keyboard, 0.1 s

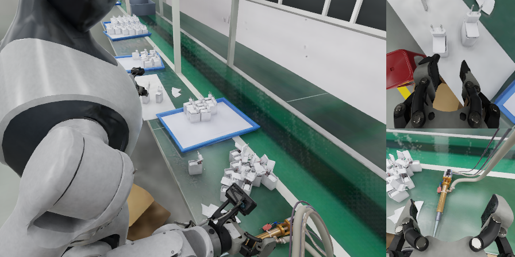R 162 577 397, 82 29 48, 51 -2 -86, 121. L -281 675 1319, 24 65 72, 95 -1 -31, 33. Camera 768, 0 57 82, 100 0 0

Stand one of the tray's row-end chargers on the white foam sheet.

L> d24 r5 s10 e7 x1
